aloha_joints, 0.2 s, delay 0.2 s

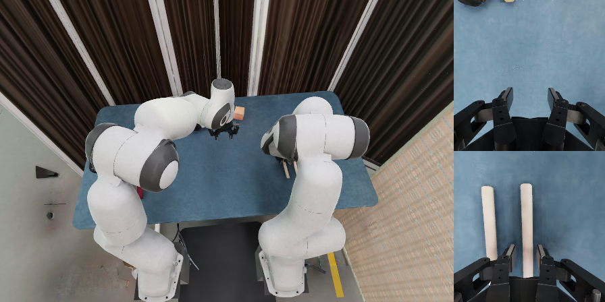R joints 2 17 -10 -147 10 163 115, 437 -331 22, 0 0 -100, -4 100 0, 30. L joints -27 12 -3 -123 1 134 -79, 489 -30 174, 0 0 -100, 6 -100 0, 50. Camera -169 -24 1135, 52 -1 -86, -4 -100 -1
[-0.476, 0.203, -0.044, -2.148, 0.014, 2.347, -1.373, 0.59, 0.032, 0.304, -0.175, -2.560, 0.179, 2.853, 2.001, 0.35]

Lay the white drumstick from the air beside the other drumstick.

[-0.476, 0.205, -0.044, -2.147, 0.014, 2.352, -1.373, 0.59, 0.063, 0.227, -0.213, -2.576, 0.125, 2.794, 2.041, 0.36]
